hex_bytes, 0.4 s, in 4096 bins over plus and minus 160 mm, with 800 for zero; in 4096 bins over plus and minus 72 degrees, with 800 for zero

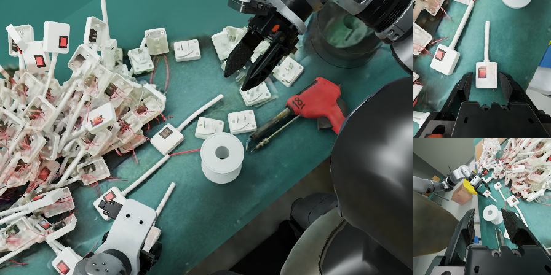R 39 594 297, -62 37 -69, -42 58 70, 47. L -105 755 100, 21 87 45, 90 0 -43, 48. Camera 770, -1 94 33, 100 1 0

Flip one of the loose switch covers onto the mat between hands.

82C8038917FC80480D6F97FD800804800800800A37
